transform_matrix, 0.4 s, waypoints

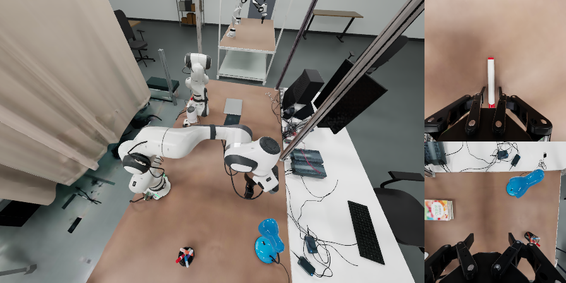R 602 -506 443, 2 -6 -100, -3 -100 6, 88. L 85 78 12, 0 1 -100, -83 55 1, 36. Camera 477 -759 1137, -14 57 -81, 97 24 0
right matrix: 0.999 -0.027 0.017 0.602 -0.025 -0.998 -0.057 -0.506 0.019 0.057 -0.998 0.443; gripper: 0.088
left matrix: -0.551 -0.835 -0.003 0.085 -0.835 0.551 0.007 0.078 -0.004 0.006 -1.000 0.012; gripper: 0.036

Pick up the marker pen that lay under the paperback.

left matrix: -0.545 -0.839 -0.002 0.086 -0.839 0.545 0.004 0.078 -0.002 0.004 -1.000 0.013; gripper: 0.000
